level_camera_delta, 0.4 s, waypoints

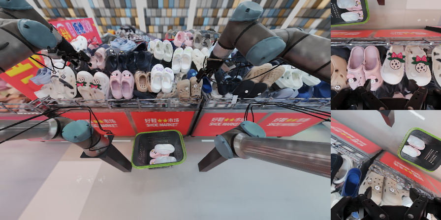R 234 291 527, -7 93 35, -86 12 -49, 88. L -540 251 637, -1 89 46, -100 -1 0, 88. Camera 1399, 0 73 68, 100 0 0

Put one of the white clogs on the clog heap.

R355579441492465492500
